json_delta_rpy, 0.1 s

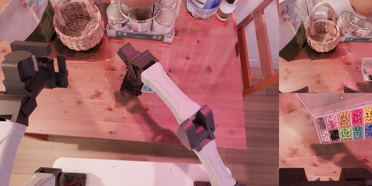R 326 76 85, -4 26 -97, -25 -94 -24, 19. L 343 296 257, 78 -2 -62, -2 -100 0, 74. Camera 72 13 933, 31 1 -95, 6 -100 1

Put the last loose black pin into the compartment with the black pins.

{"right": {"position": {"x": -7.9, "y": 2.4, "z": -1.6}, "rotation": {"roll": -1.3, "pitch": -0.4, "yaw": 1.4}}}
